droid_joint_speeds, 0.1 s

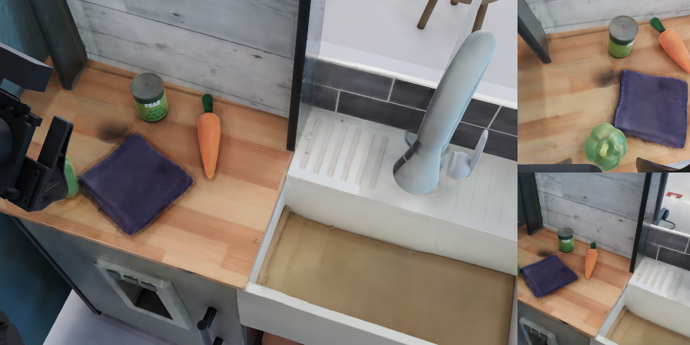R joints 35 69 33 -27 25 40, 221 95 193, 58 -12 -81, -19 -98 1, 73. Camera -10 -259 766, 49 17 -86, 32 -95 0

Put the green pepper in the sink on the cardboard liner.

[-0.07, 0.15, -0.03, 0.20, -0.04, -0.07, 0.01]
